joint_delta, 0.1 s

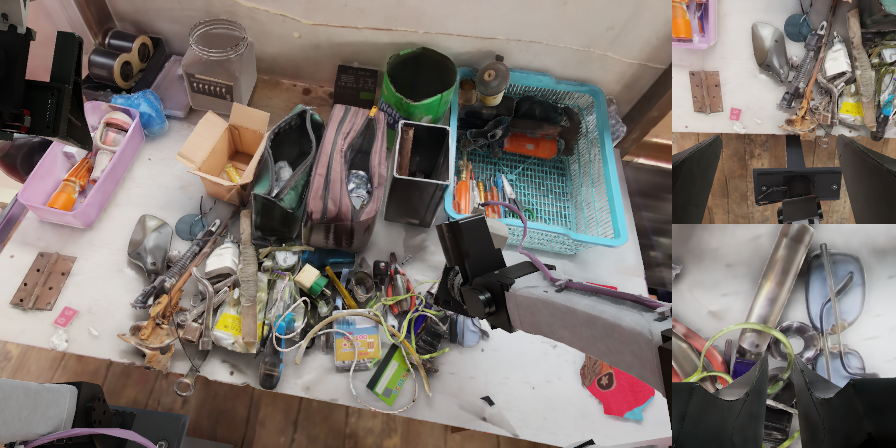R joints 27 93 38 -11 18 35, 281 -196 45, 49 -10 -87, -22 -98 -1, 18. L joints 11 86 111 -87 6 10, 280 340 369, 49 -2 -87, -2 -100 1, 87. Camera 5 7 726, 50 1 -87, 11 -99 5

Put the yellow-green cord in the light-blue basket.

R485523498521496485501
